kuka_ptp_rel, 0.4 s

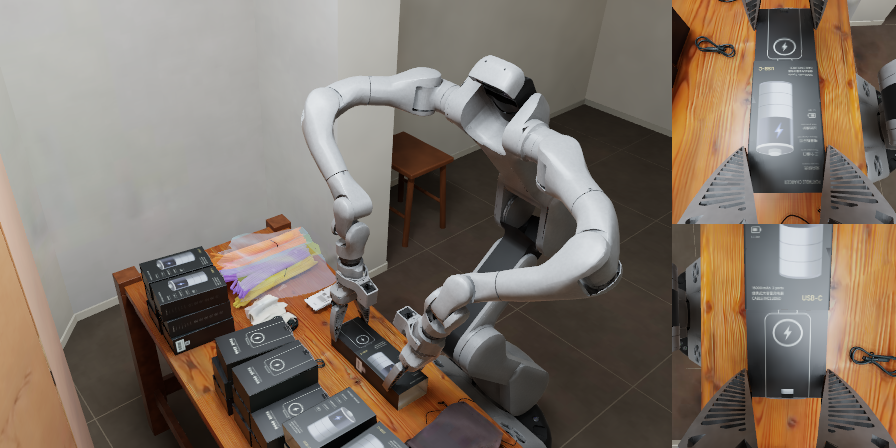R joints 46 -26 -131 -112 73 -52 5, 370 -98 55, 0 0 -100, 100 4 0, 99. L joints -31 66 119 -124 -37 38 -25, 363 129 62, 1 -34 -94, -100 -4 0, 102. Base. Head 0 49. Camera 1180 1017 1353, -47 -68 -56, -83 56 0

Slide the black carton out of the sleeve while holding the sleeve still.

R: PTP_REL {A1 1.49, A2 -2.83, A3 -2.43, A4 -1.69, A5 -2.58, A6 1.57, A7 1.36}
R: GRIP(94.4)
L: GRIP(99.3)
